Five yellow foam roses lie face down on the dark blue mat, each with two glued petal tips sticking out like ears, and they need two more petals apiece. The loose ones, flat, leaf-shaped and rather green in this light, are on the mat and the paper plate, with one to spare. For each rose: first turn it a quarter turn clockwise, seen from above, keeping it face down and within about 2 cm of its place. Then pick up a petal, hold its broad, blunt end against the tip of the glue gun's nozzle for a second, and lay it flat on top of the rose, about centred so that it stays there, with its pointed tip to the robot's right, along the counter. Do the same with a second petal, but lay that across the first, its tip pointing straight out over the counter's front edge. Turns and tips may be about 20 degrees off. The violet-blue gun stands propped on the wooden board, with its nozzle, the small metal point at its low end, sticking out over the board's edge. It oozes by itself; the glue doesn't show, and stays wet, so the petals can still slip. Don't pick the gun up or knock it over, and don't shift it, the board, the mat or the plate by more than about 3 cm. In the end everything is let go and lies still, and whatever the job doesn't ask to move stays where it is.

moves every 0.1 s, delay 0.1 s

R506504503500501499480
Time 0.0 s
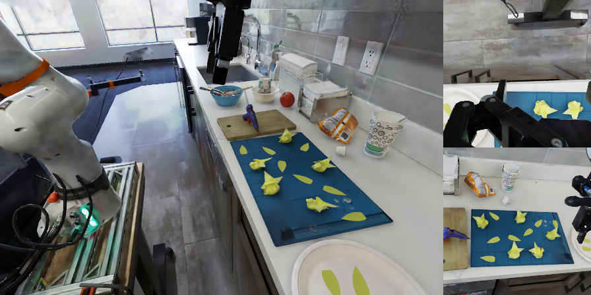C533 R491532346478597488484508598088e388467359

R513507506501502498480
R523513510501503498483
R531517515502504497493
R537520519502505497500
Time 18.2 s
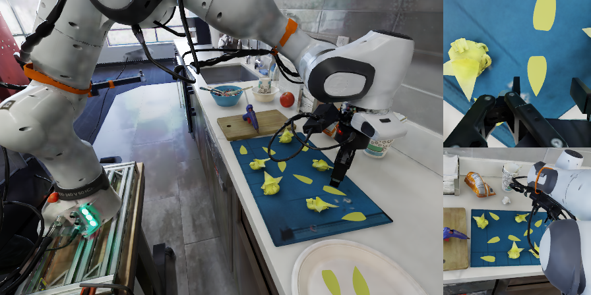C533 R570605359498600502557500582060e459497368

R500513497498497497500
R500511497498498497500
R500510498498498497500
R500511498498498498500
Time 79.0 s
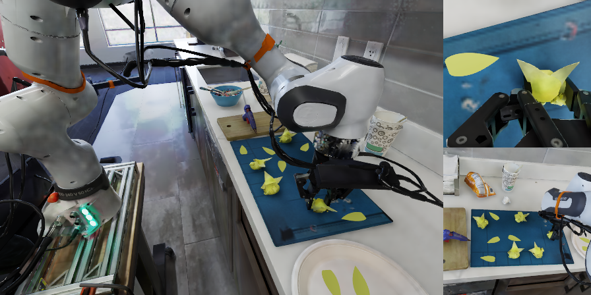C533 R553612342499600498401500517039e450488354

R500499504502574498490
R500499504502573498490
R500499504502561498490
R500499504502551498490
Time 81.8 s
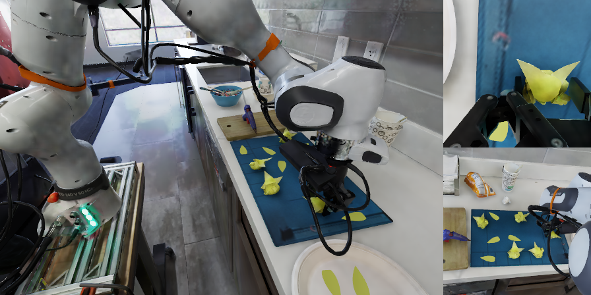C533 R554612343500600500470500595057e451488360

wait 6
R499492500
R499484500
R499472498
R498460497
R495458484500498501500
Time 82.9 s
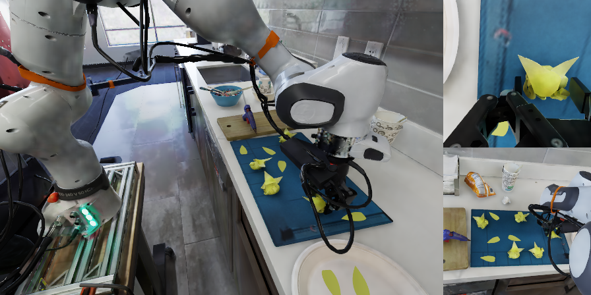C533 R555609343501600500470500595057e450487359

R491460472500497502500
R489471460499495502500
R488481453499494503500
R488490452499494503500
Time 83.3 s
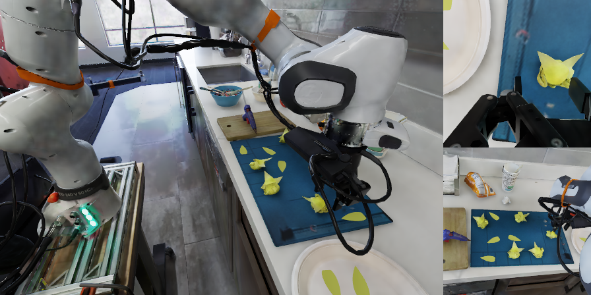C533 R555600336503600500468500595057e447484357

R488494453500494503500
R490496454500494503500
R492497454500494503500
R494498455500494502500
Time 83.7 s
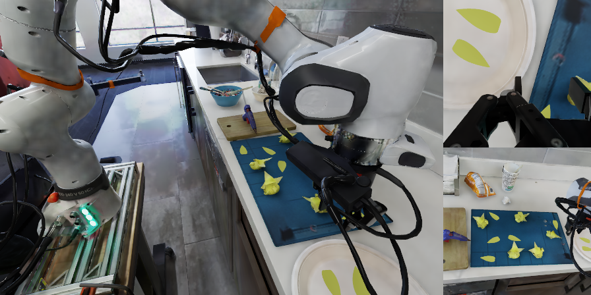C533 R552599321502600500462501593057e446484353

R495499455500493502500
R495500455501493502500
R496500455501494503500
R497500455501494503500
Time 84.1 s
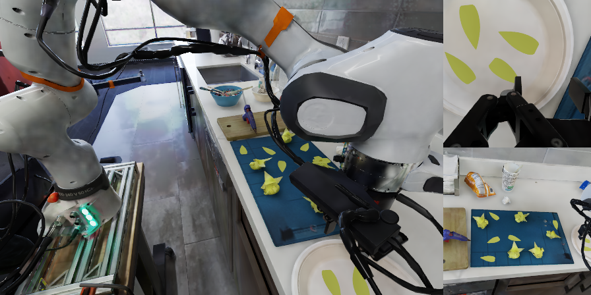C533 R549598306502600499457502590057e446485349

R498500456501494502500
R498502456502494502500
R498505457502494502500
R499512460502495502500
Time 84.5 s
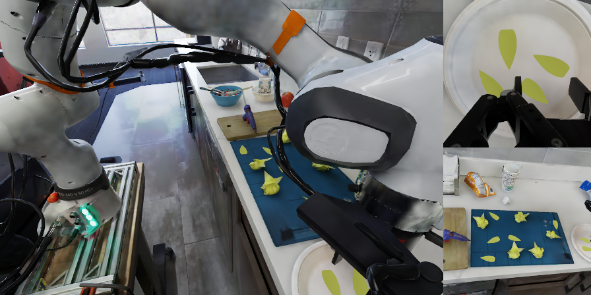C533 R548599292502600499451502587057e448488344

R500516465502495502500
R501515477502496502500
R503518487502498502500
R504518495
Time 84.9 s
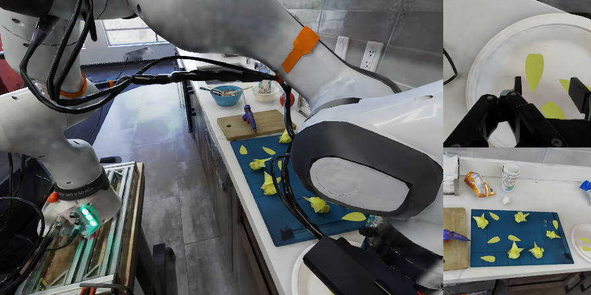C533 R546603281501600499448501585057e450492339

R505517499
R505512499
R506510499
R506509499
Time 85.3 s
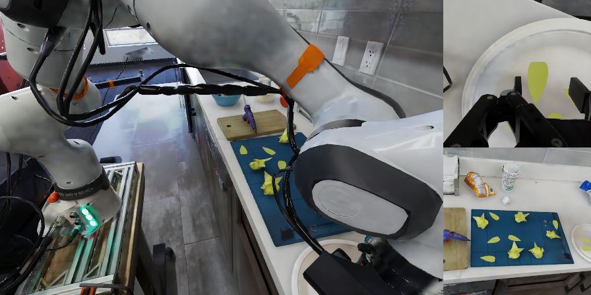C533 R546608281499600500447500585057e453494338

R506509499
R506509499
R506507499
R506507499
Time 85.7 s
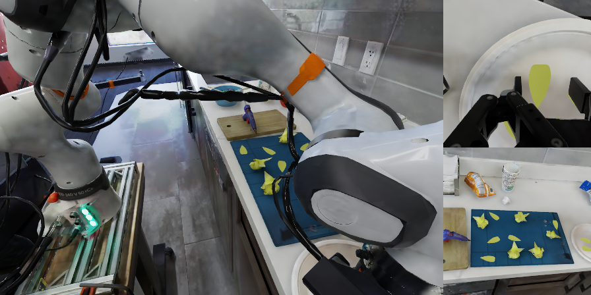C533 R546611280499600500447500585057e453496338

R506507500
R506506500
R505504500
R505502500
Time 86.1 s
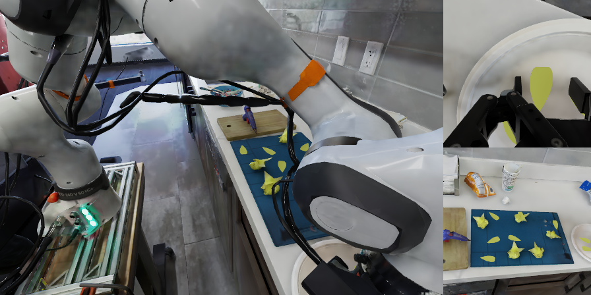C533 R546613280499600500447500585057e454496337

R506500500
R506500500
R505500500
R504500500
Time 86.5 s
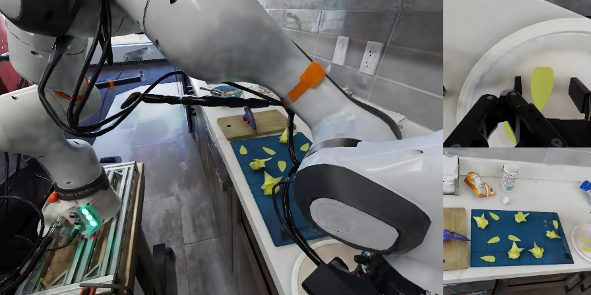C533 R546613280499600500447500585057e454497337

R503500500
hold
hold
hold
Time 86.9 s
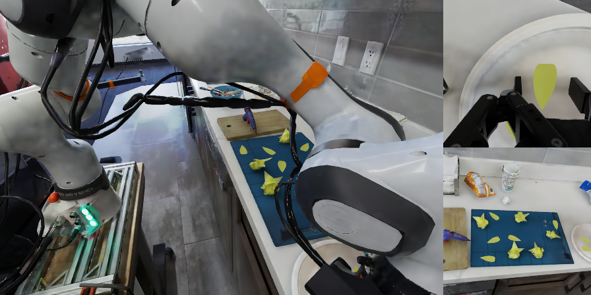C533 R547613280500600500447500585057e455497337

hold
hold
R499500501500500500460
R499500501500500500460
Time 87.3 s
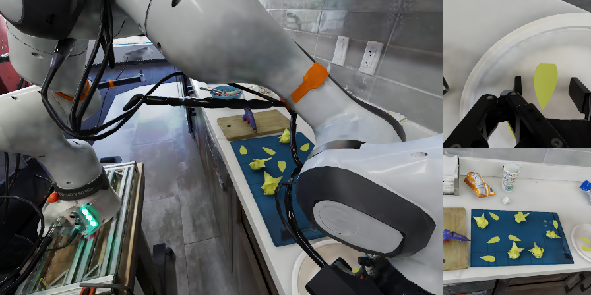C533 R547614280500600500447500585056e455497337

R499500501500500500460
R499500501500500500460
R498501502500500500465
R497501502500500501475
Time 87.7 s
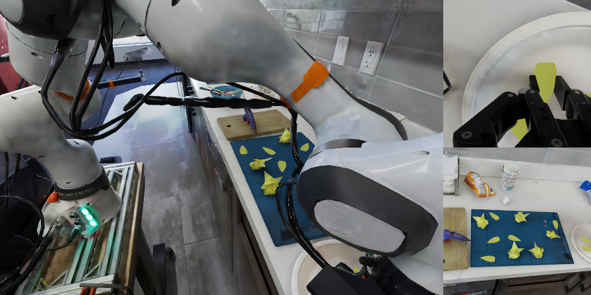C533 R548613280501600500447500585025e455497337

R497501502500500501476
R497501502500500501476
R497501502500500501476
R497501502
R497501502
R497501502
R497501502
R497501502
R497501502
R497501502
R497501502
R497493502
R497486502
R497473503
R498461502
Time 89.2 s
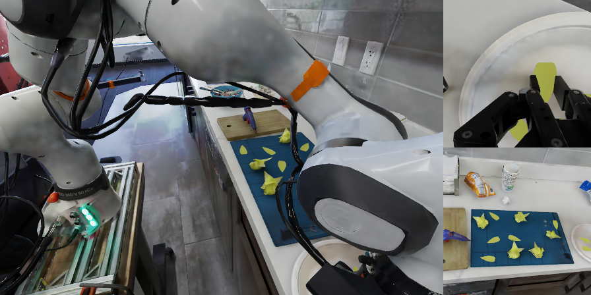C533 R547613281499600501447499585024e454497337

R498456511499506499490
R497455520498512499490
R495465530498516499490
R492474537498518500490
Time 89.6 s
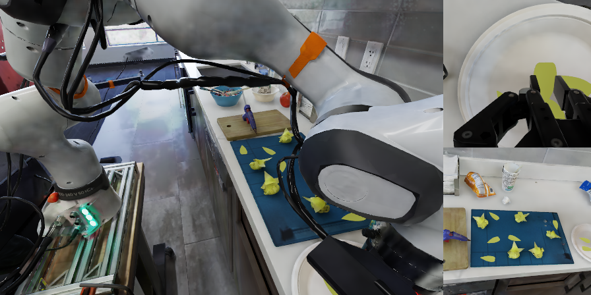C533 R547604285500600502452498588024e451493340

R490483540498519500490
R489488539497519500490
R490489537497520499490
R492490535496520498490
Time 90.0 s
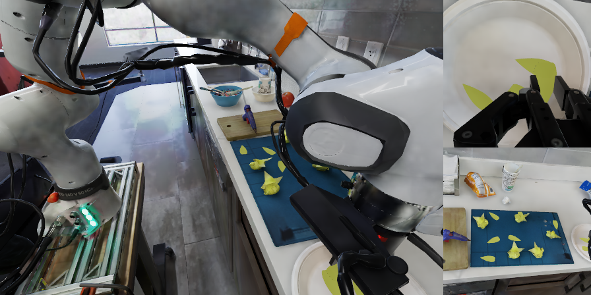C533 R545601300498600504467496594024e448487346

R493489534496520497490
R493489534495519497490
R493489535495519497490
R494489535495519498490
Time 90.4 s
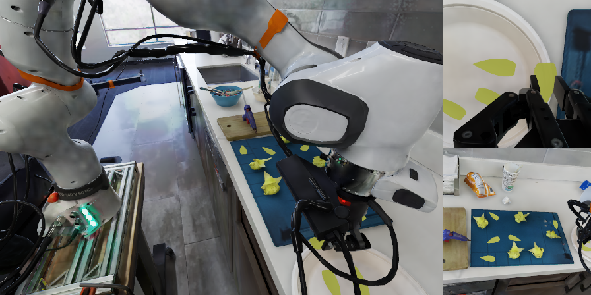C533 R543602314498600504485496599024e444483351

R494488534496519497490
R495488534496520497490
R496489533496520497490
R496489533495520497490
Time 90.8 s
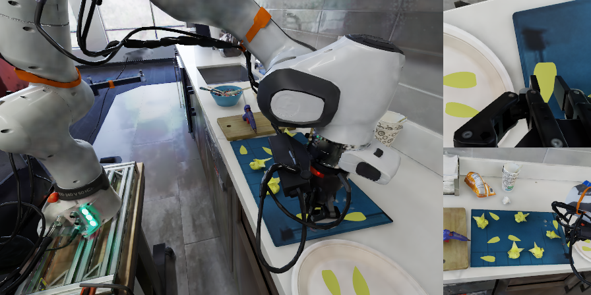C533 R540601328497600504504496600024e441480356

R497489534495519497490
R497489535495519497490
R498489535496519497490
R498489535496519496490
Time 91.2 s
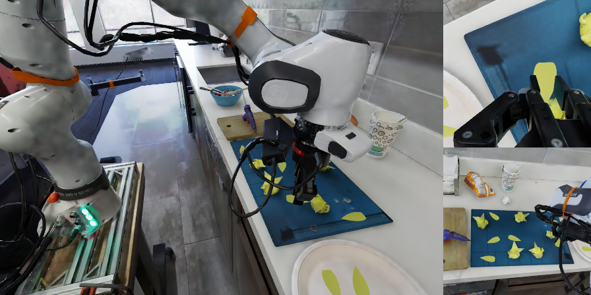C533 R538601342497600503522498598024e438478360

R499490535496519496490
R499490535496519496490
R499490537497519496490
R500490538497519496490
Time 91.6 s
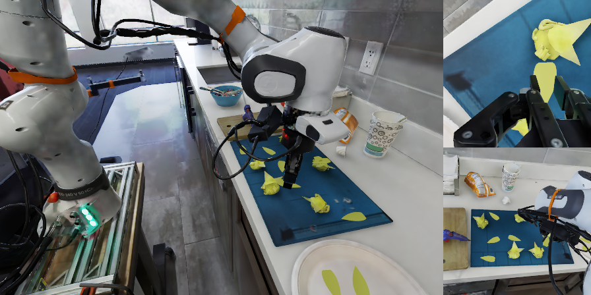C533 R536601355497600502539499592024e435476363

R500490538497519496490
R501490538497519496490
R501490538497519496490
R502490539497519496490
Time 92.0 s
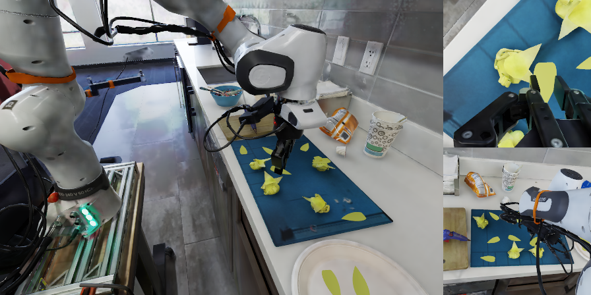C533 R533601369496600502555500583024e433475366

R502490539497519496490
R502490540497519496490
R503490540497520496490
R503490540498520496490
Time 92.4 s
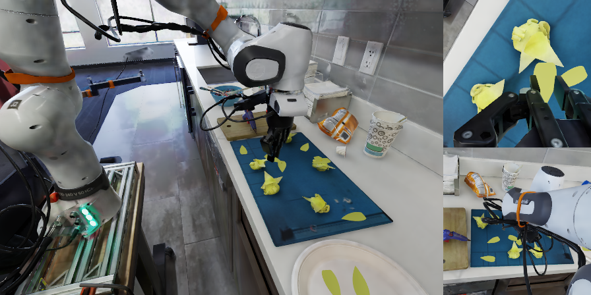C533 R531601383496600501570502572024e432475370

R503490540498519496490
R504490540498519495490
R505490540498519495490
R506490541498519495490
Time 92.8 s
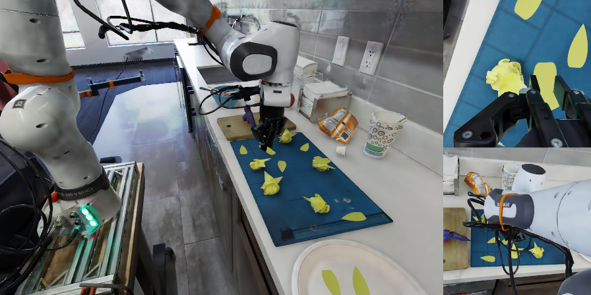C533 R528601397496600501582502558024e431475373

R506491541498519496490
R508492542498519496490
R509495542498519496490
R511499542498519496490
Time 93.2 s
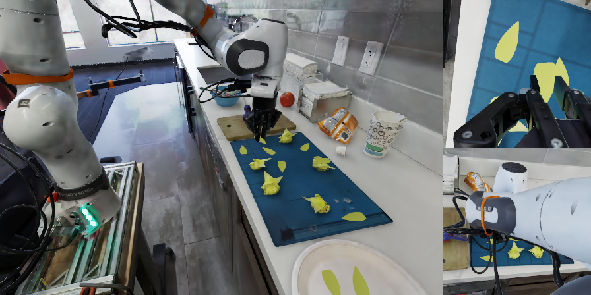C533 R525600410497600501591502542024e430475376

R512509537498518497490
R515516530498517497490
R517515520498513496490
R519516512498508496490
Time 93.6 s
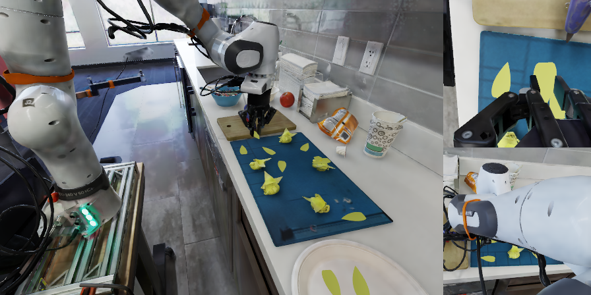C533 R523603421497600501596503527024e431476380

R520515507499505496490
R520513505499503496490
R519509504499502496490
R518506506499502496490
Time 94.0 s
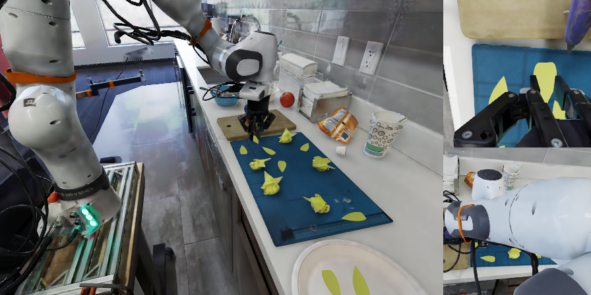C533 R523609423497600500597503523024e434479382

R517503509500502496490
R517502511500501496490
R516501511500501496490
R516500512500501496490
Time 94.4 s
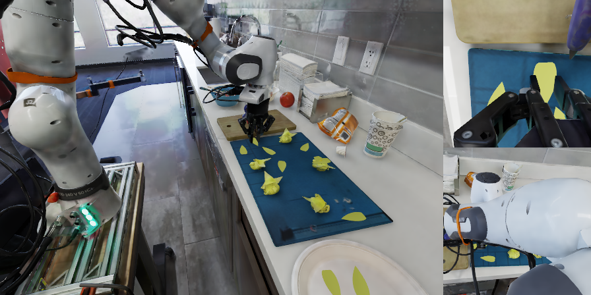C533 R523612424497600500597503523024e436480383

R516498512500502496490
R516497511500502496490
R517496508500502496490
R517496506500502496490
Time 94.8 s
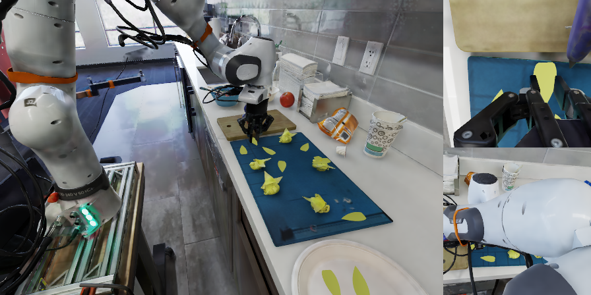C533 R523612426497600500597503523024e436480384

R517496505500502496490
R517496505500502496490
R517496505500502496490
R515497504499501497490
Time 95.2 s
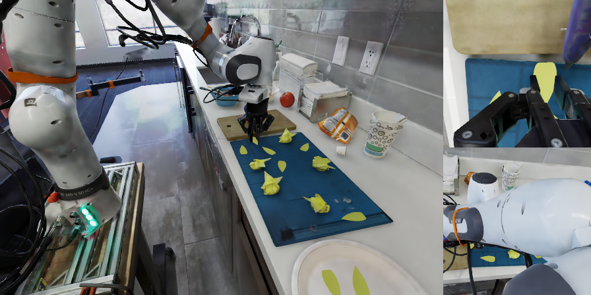C533 R524612427498600500598502522024e436480384

R510499502
R506500501
R502501500
hold
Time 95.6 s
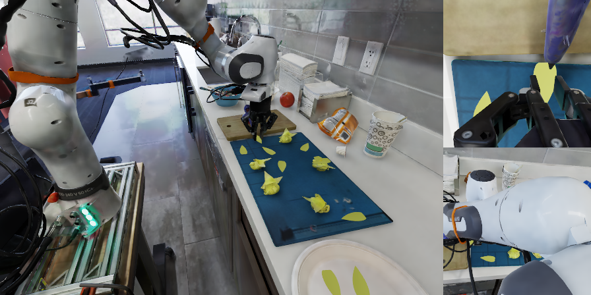C533 R527612428500600500598500521024e437481385

hold
R499499499
R499499499
R499499499
R499499499
R499499499
R499499499
R499499499
R499499499
R499499499
R499499499
R499499499
R499499499
R498499499
R498499500
R497499502
R497499502
R497499503
R498499502
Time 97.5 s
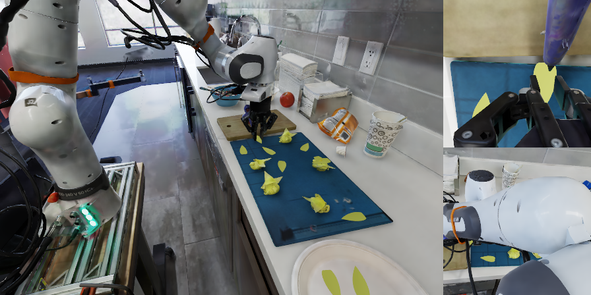C533 R527612428500600499598500522024e438481385

R498499501
hold
hold
hold
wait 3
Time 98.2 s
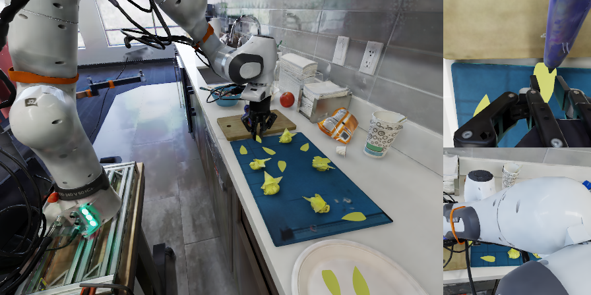C533 R527612428500600499598500522024e437481385

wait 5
R500498500
R501495500501500499490
R502493501
R502492501
R502493501
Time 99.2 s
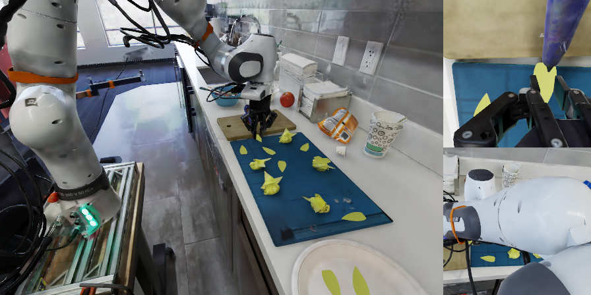C533 R527610429501600500598499521024e437481385

R502494501
R501497501
R501498501
hold
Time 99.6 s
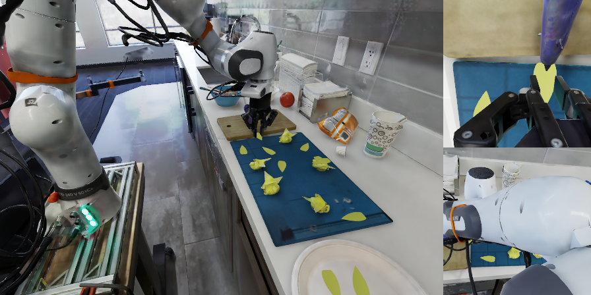C533 R527609429501600500598499521024e436480384

hold
hold
hold
hold
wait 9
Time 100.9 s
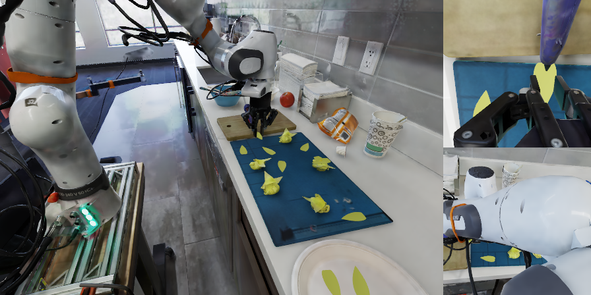C533 R527608429501600500598499521024e436480384

hold
hold
hold
hold
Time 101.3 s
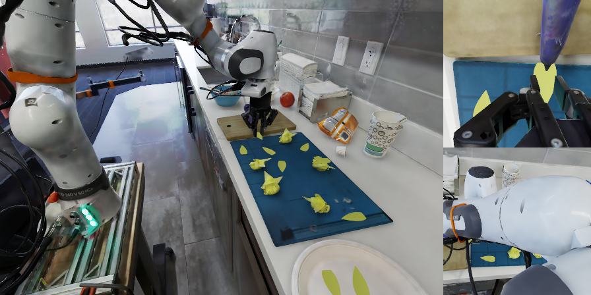C533 R527608429501600500598499521024e436480384

hold
hold
hold
R502503500
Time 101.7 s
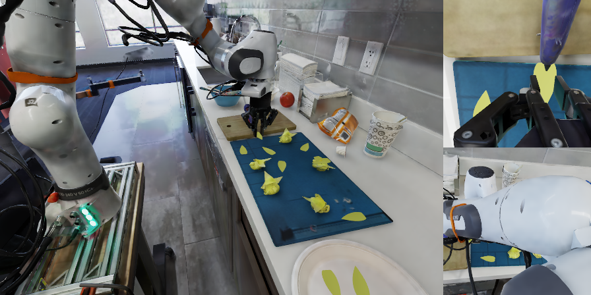C533 R527608429501600500598499521024e436480384

R504506500
R504507496
R504509493
R506506489
R507503486
R507492487
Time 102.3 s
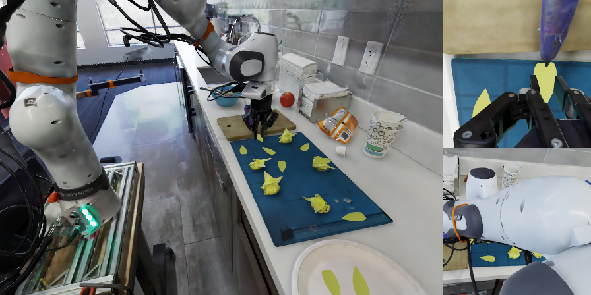C533 R528610427500600500598500520024e437481384

R506483488500499500490
R505473486
R504465482
R506468471
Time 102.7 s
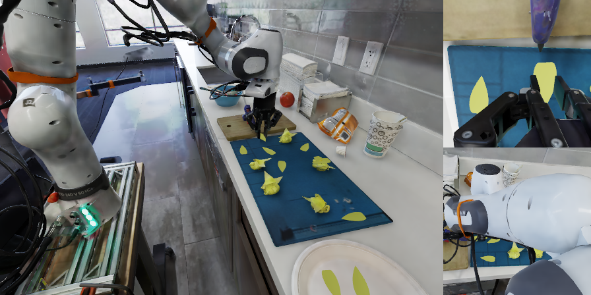C533 R530606424500600500598500520024e436480382

R508475461
R510486454
R510493451
R509498451500499501490
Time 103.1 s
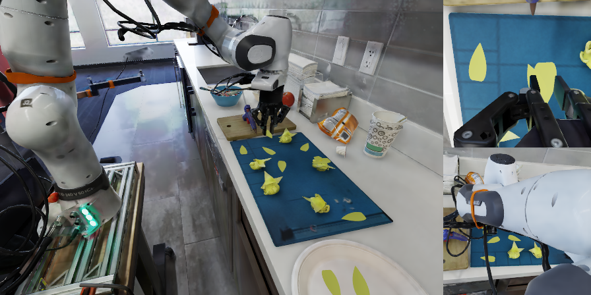C533 R534599414501600500598500520024e434478379

R507499453
R507499455
R508499456501500500490
R508499457
